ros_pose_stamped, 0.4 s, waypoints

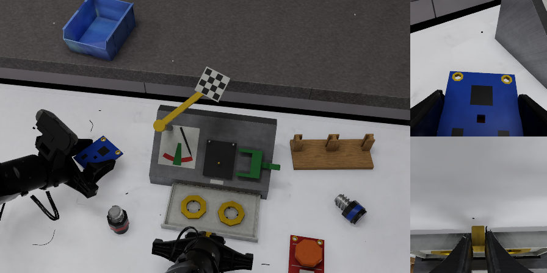R 316 3 24, 66 0 -75, -1 100 -1, 10. L 434 233 54, 71 -49 -51, -56 -83 1, 60. Camera 18 -46 758, 57 10 -81, 18 -98 0
right_pose: {position: {x: 0.3164, y: 0.0027, z: 0.0236}, orientation: {x: -0.005, y: 0.935, z: -0.004, w: 0.354}}
right_gripper: {position: 0.0101}
left_pose: {position: {x: 0.4341, y: 0.2335, z: 0.0541}, orientation: {x: 0.830, y: -0.253, z: 0.474, w: 0.148}}
left_gripper: {position: 0.0598}

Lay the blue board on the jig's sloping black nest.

right_pose: {position: {x: 0.3124, y: 0.0020, z: 0.0216}, orientation: {x: -0.001, y: 0.938, z: -0.006, w: 0.346}}
right_gripper: {position: 0.0000}
left_pose: {position: {x: 0.4341, y: 0.2335, z: 0.0581}, orientation: {x: 0.829, y: -0.255, z: 0.476, w: 0.147}}
left_gripper: {position: 0.0194}
